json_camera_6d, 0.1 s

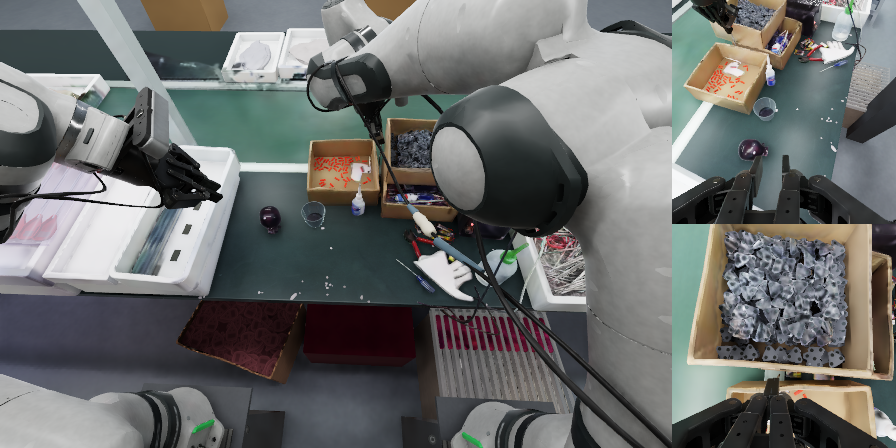R 120 -231 811, 33 50 80, -2 85 -52, 2. L -232 -61 560, 56 28 78, 30 81 -51, 25. Camera 702, -2 -52 -85
{"right": {"position": [0.120, -0.231, 0.811], "rotation": [0.942, -0.154, -0.298, -0.025, 0.854, -0.519], "gripper": 0.002}, "left": {"position": [-0.232, -0.061, 0.560], "rotation": [0.768, -0.523, -0.369, 0.304, 0.806, -0.509], "gripper": 0.025}}

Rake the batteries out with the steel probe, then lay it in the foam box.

{"right": {"position": [0.122, -0.228, 0.805], "rotation": [0.941, -0.157, -0.299, -0.024, 0.852, -0.523], "gripper": 0.000}, "left": {"position": [-0.232, -0.061, 0.560], "rotation": [0.769, -0.522, -0.370, 0.303, 0.806, -0.508], "gripper": 0.025}}
